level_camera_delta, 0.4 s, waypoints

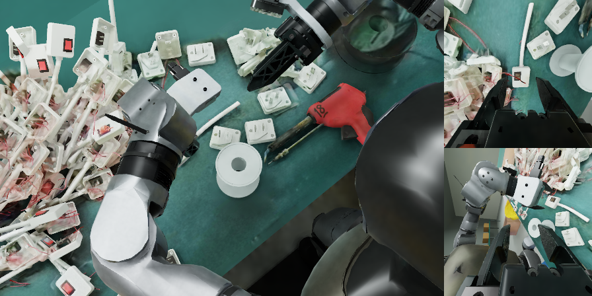R 37 607 303, -72 35 -60, 4 88 47, 46. L -66 724 271, 15 98 13, 70 -1 -71, 48. Camera 770, -1 94 33, 100 1 0

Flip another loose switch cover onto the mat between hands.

R500500500500500500501 L503532503500500500501
